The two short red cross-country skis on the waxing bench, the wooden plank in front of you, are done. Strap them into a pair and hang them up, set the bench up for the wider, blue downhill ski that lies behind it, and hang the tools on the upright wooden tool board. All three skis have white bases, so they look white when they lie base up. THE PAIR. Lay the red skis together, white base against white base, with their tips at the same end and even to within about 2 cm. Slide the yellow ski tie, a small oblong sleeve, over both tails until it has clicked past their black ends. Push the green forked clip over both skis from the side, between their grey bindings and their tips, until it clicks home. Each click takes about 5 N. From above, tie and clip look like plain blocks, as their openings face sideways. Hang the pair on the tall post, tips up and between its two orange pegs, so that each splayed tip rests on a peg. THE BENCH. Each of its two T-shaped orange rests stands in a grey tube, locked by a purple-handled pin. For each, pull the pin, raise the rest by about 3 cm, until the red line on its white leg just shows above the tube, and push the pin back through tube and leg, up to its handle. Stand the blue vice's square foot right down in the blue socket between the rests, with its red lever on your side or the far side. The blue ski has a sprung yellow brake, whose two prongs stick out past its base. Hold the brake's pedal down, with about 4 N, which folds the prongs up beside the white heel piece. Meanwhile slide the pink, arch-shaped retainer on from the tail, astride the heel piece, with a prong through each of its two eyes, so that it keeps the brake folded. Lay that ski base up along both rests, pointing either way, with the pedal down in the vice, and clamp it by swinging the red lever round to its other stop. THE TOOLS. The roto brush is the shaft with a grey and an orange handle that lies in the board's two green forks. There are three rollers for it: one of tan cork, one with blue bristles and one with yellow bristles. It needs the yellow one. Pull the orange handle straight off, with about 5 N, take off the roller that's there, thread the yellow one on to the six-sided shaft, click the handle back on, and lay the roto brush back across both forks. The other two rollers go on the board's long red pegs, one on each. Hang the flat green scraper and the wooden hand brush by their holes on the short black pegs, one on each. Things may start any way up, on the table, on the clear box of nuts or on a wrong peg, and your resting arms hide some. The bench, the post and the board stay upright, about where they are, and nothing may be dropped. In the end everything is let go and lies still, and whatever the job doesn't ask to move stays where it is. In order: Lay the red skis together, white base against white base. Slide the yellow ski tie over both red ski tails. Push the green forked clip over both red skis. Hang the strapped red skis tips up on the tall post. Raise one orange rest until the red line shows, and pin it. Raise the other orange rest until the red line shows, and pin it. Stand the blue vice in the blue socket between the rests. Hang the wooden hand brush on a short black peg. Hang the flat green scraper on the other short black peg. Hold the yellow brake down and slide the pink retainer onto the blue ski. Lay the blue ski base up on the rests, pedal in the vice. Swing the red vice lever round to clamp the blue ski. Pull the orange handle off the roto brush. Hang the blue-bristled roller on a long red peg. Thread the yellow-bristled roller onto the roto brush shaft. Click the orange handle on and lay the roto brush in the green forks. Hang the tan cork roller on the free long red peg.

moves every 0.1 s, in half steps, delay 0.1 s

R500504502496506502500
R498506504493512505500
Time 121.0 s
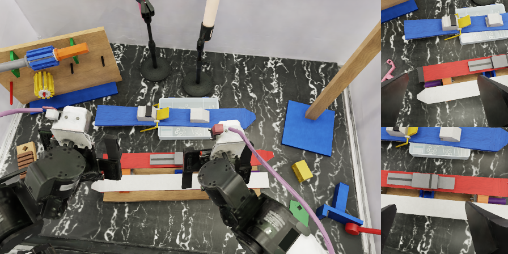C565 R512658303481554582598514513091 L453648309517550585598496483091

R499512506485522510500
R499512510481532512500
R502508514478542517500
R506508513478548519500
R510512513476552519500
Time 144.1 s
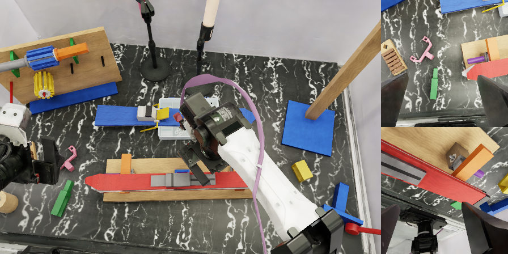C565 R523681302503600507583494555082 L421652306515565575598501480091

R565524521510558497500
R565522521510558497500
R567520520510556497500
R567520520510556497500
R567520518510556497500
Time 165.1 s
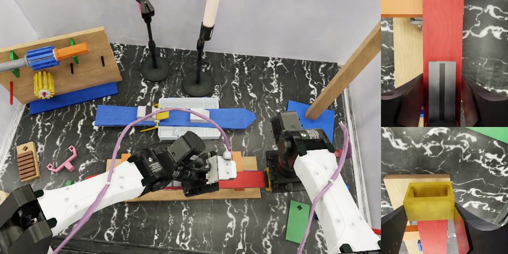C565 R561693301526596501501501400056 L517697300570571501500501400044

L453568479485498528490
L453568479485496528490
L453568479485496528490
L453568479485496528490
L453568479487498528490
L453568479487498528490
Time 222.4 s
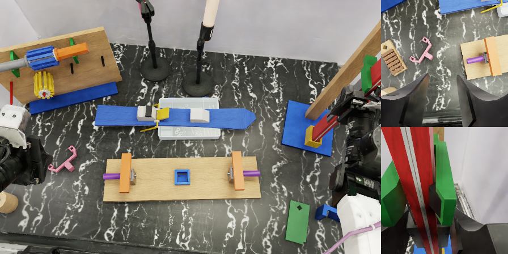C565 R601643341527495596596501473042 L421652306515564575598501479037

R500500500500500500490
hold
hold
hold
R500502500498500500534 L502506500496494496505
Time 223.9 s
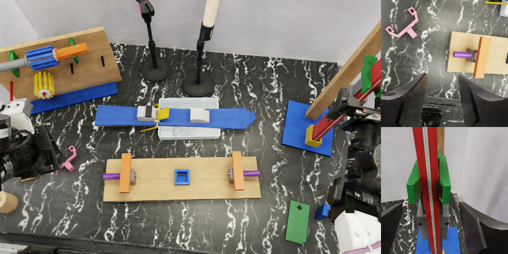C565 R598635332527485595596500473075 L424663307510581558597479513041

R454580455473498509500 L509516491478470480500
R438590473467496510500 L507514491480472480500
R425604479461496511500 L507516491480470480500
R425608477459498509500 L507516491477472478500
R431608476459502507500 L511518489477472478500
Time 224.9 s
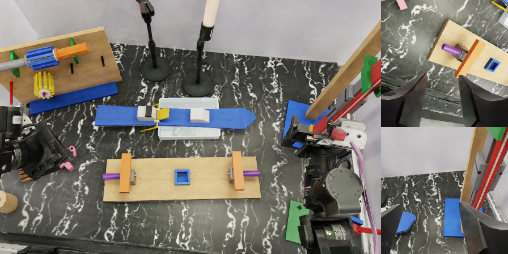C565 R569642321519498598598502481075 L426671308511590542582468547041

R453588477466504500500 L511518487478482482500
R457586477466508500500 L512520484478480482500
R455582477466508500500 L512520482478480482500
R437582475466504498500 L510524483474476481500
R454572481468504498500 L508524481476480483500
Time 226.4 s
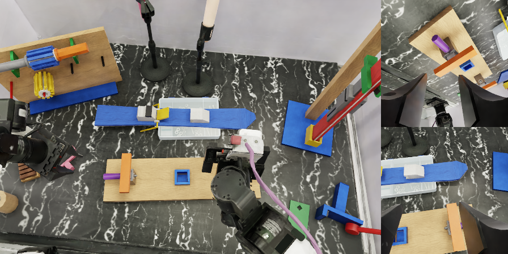C565 R526659312508529596599504491075 L429680309523595523549468581041

R442564473471504489500 L513532474467476478500
R457560475475504489500 L513526476472480481500
R463564474474504487500 L514524478472480481500
R463564472474506485500 L515524476471480479500
R446562472474504485500 L515528476469476477500
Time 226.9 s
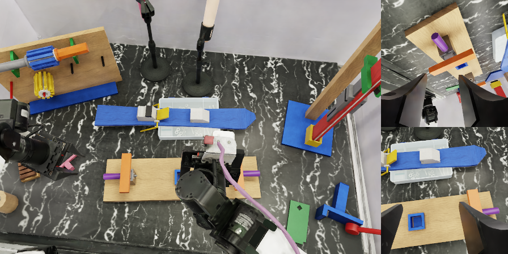C565 R512663309505538593600505493075 L430683309528594516537473589041

R463558474476504485500 L513526476474480481500
R468562471476504483500 L516524478473480479500
R468560471476504483500 L516522480473478479500
R450560470476502485500 L516524482471474477500
R467558474478502482500 L516522480474478481500
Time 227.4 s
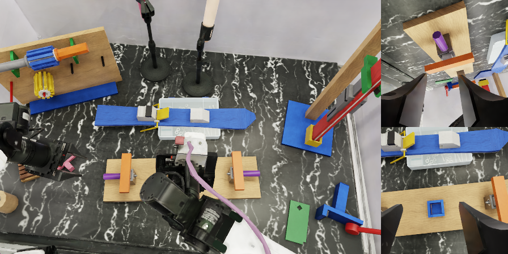C565 R497667306502546589600507495075 L431687308535593510524481595041

R470562471478502480500 L516520482475478479500
R468562471476502481500 L516520482473478479500
R448562468474500483500 L516524482471474475500
R464562468476498483500 L516520480473480479500
R468566466476498481477 L520524480478482480500
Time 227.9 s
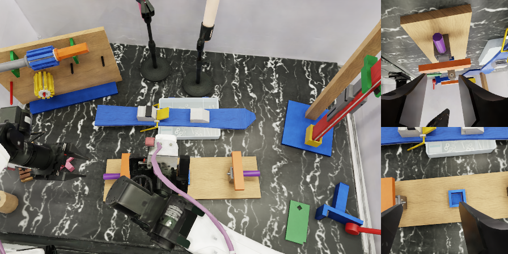C565 R483671304499552585600508496075 L432691308542591506510489599041

R468566466474498481477 L524524481480484482500
R450562468474498481484 L528532481480484482500
R466562470476498481500 L524526483480488484500
R472568465475498479500 L524524483484492488500
R474568465473498479500 L524522485487496489500
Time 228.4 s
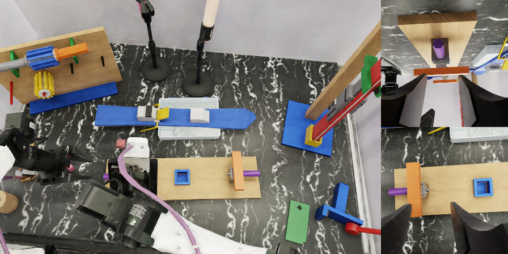C565 R469676301496559581600509499052 L433696309546589504501494600041

R462562468476498481500 L528522481487498491500
R472562467477496478500 L526520479487498491500
R489570473477498477500 L522514477487498491500
R504570481479498474500 L517508476487498491500
R507566489481500476500 L515504476487498491500
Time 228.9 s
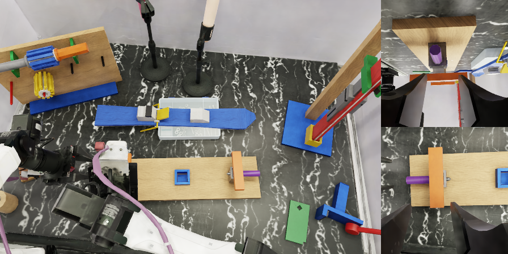C565 R456680298493565576599511501052 L435699309547588505500494600041

R511564491483500476500 L515504474487500491500
R517560492485500478500 L515504474487500491500
R526556495487500477500 L515504472487500491500
R532556498489500477500 L513502476487500493500
R533556504489502477500 L510500481489500495500
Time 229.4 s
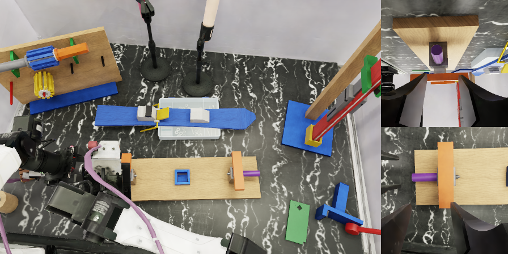C565 R452683298492568573599510501052 L436699309548587504500496600041

R533558508491502479500 L507500487492500497500
R533560510491502479500 L503500492
R531554508491502479500 L499500494
R535554506491502477500
R539556504491500475500
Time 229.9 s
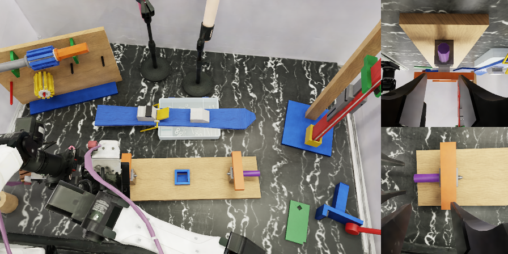C565 R452684299491568573599511501052 L437699307550587500499500600041

R536552500491500477500
R536550500491500477500
R538550500491500477500
R536548500491500477500
R532540496492500481500
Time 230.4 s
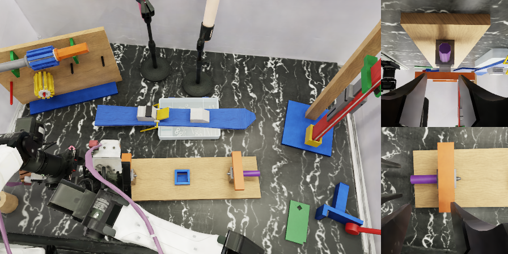C565 R453687300494569572600508501052 L437699306550586500499500600041

R521524493494500487500
R511506493497500494500
R504496498
R500494500
R498494500
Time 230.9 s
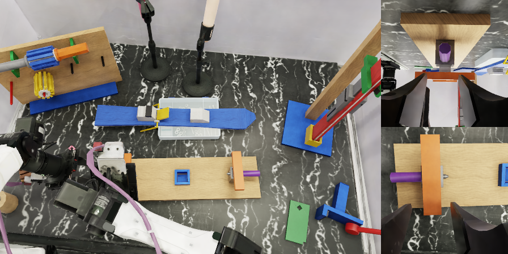C565 R457692299499572570600500501052 L437699306550586500499500600041

R496494500
R498494500
R498494502
R498494502
R498494502
R498494500
R498494500
R498494500
R498494502
R498494502
R498494502
R498494500
R499500508 L504508502
R500508516 L508518503
R500518530 L517532504
R500528538 L523542505
R500528534 L523538507
R497534529 L519534510
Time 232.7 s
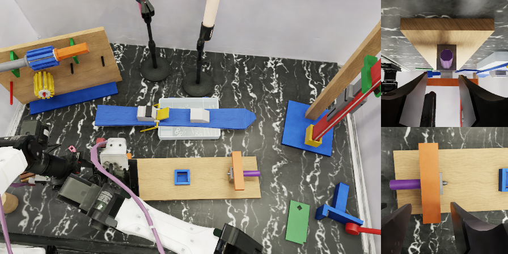C565 R458693303499571570600502499052 L439703306550587499501500600041

R492536521 L516530512
R492540517 L515528510
R492542515 L515526508
R493546513 L513524509
R496548515498498496500 L513522507
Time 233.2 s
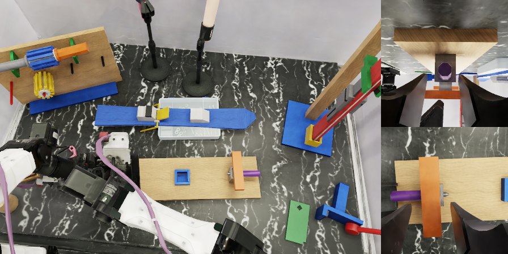C565 R457694307498570571600504499052 L442708306550587500501500600041

R498548516 L513522507
R496544515 L513522505
R495540511496496496500 L511516505
R495536507495496495500 L506512503
R496532502495496495500 L504508504
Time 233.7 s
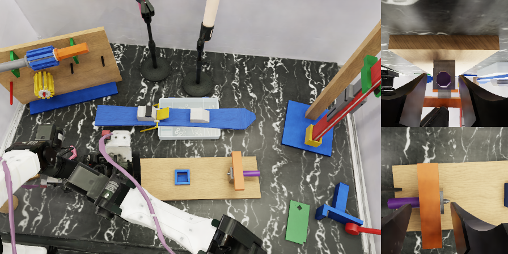C565 R457697309498570571600504498052 L443710307550587500501499600041

R496530502497496494500 L504508502
R496528500498496496500 L504506500
R496528500498496496500 L504506500
R496526500 L504506500
R498520500 L502504500
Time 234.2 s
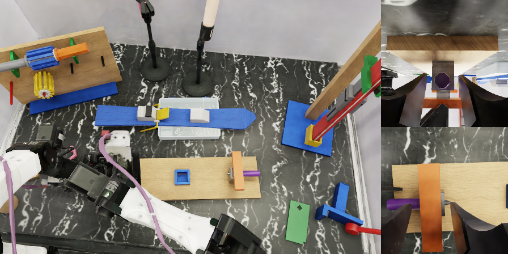C565 R457698309498571571600503500052 L444711307550587501500499600041

R500510500
hold
R500496502
R502496500
R502496500
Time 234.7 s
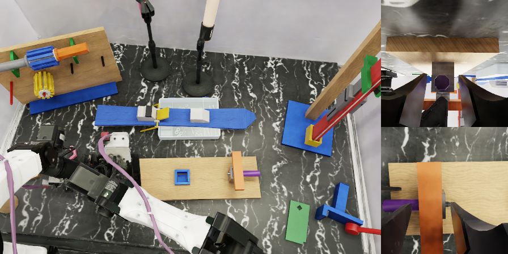C565 R457701309498571570600502501052 L444711307550587500499500600041

R502496500
R500492500
R500492500
R498492500
R498492500
R500492500
R500492500
R500492500
R498492500
R500492500
R500492500
R498492500
R500492500500500500460 L500500500502500500460
R500494500500500500460 L500500500502500500460
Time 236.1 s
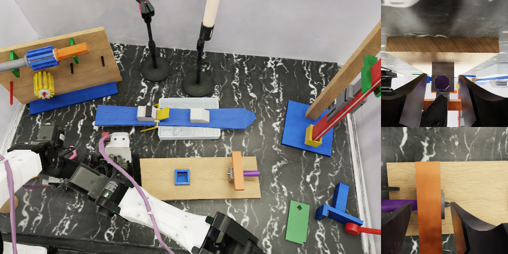C565 R457702309499572570600501501046 L444711307550587500499500600035

R500494500500500500460 L500500500502500500472
R498494500500500500475 L500500500502500500484
R500494500500500500475 L500500500502500500484
R498494500500500502475 L500500500502500500484
R498494502 L494500499
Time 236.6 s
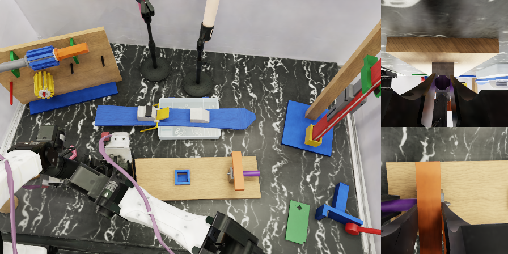C565 R457702309499572570600501501026 L444711307550587500499500600017

R498494502 L486500500
R498494502 L474500499
R498494502 L464500498
R498494502 L453500497
R498494502 L449500498496500500490
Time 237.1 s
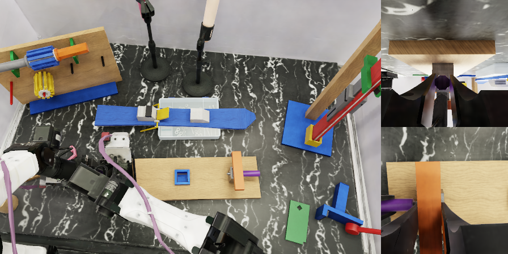C565 R457702309499572570600501501026 L441711307550587502499498600017

R498496500 L456500499
R498496500 L462498498
R500494502 L474496503
R500494502 L482496502498506504490
R500486500 L490496503498504504490
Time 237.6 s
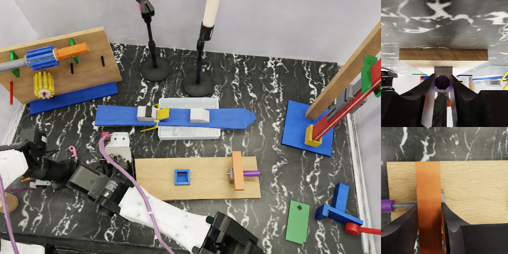C565 R457702309498572569600501501026 L435712306551586502498499600017

R500478500 L490496503
R500480500 L490496503
R498476500 L490496503
R498472500 L492498503
R500474498 L496498502
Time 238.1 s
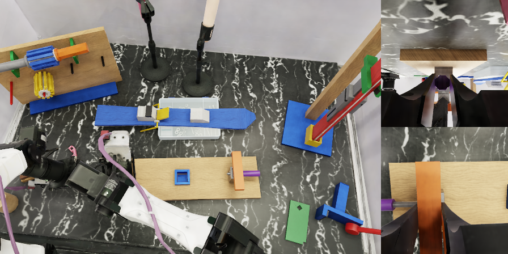C565 R457699309498572569600502501026 L434712307549587501499499600017

R500476498
R500476498
R500476498
R500482498 L502496502
R500488498 L502496502
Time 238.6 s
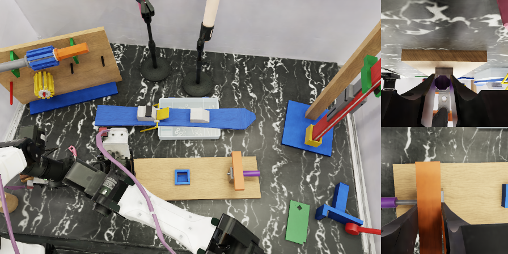C565 R457695309498572569600502501026 L433712306549587500500500600017

R500494500
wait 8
L512498503
L525498503
L534498502
L543498503
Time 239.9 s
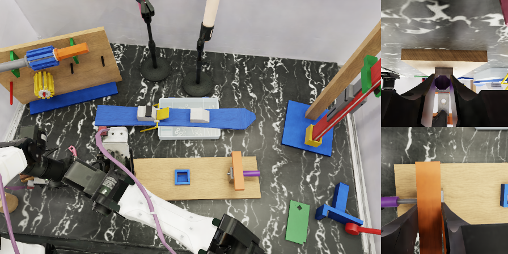C565 R457694309498572570600502501026 L434712306549587500499501600017

L541500503
L536500500
L526502499
L524502499
L524504499
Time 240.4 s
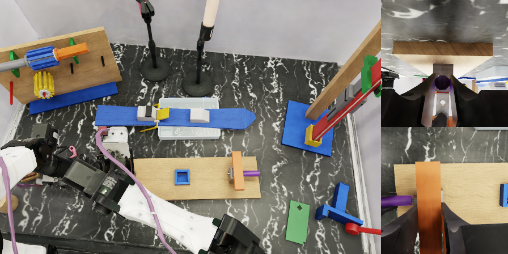C565 R457694309498572570600502501026 L440711307548588499500501600017

L522504499
L524504497
L524504497
L524504497
L518504498
